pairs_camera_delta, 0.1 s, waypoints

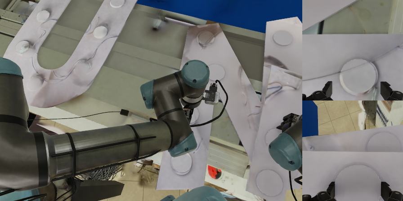R 449 141 759, 10 35 93, -38 88 -29, 81. L 149 35 854, 9 36 93, -22 92 -33, 87. Camera 870, -9 -36 -93

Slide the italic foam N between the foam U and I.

R: position x=+0 y=-1 z=+0 rotation rx=+0.0 ry=+0.0 rz=-0.1 grip=-11 | L: position x=+10 y=+14 z=+9 rotation rx=+0.0 ry=-0.1 rz=+0.1 grip=+1
